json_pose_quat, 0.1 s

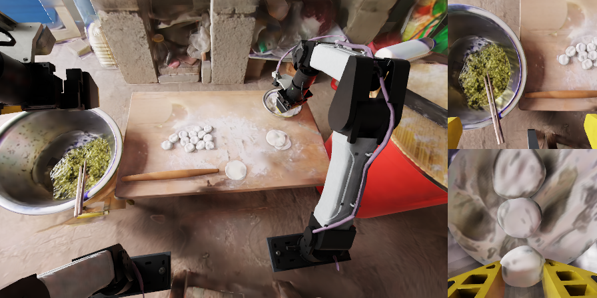R 457 -295 44, 9 -1 -100, 35 -94 4, 26. L 273 272 314, 44 -1 -90, 1 -100 1, 94. Camera -10 39 601, 49 -13 -86, -13 -99 7
{"right": {"position": [0.457, -0.295, 0.044], "rotation": [0.014, 0.983, 0.177, 0.044], "gripper": 0.026}, "left": {"position": [0.273, 0.272, 0.314], "rotation": [0.006, 0.974, 0.004, 0.227], "gripper": 0.094}}

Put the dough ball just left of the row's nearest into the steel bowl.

{"right": {"position": [0.457, -0.293, 0.042], "rotation": [0.007, 0.983, 0.179, 0.043], "gripper": 0.025}}
